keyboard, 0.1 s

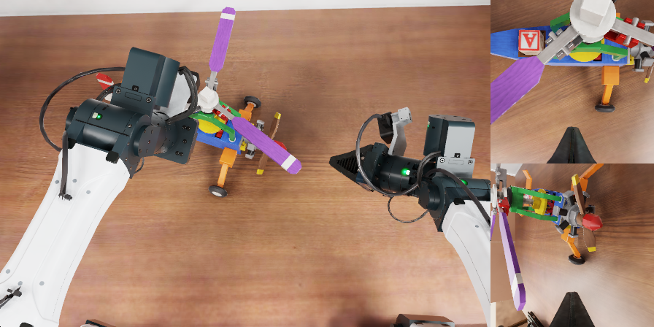R 153 731 282, -77 49 40, 54 84 1, 0. L -117 675 309, 13 91 40, 95 0 -30, 0. Camera 904, -1 93 36, 100 1 0

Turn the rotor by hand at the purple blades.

L> d15 r1 e2
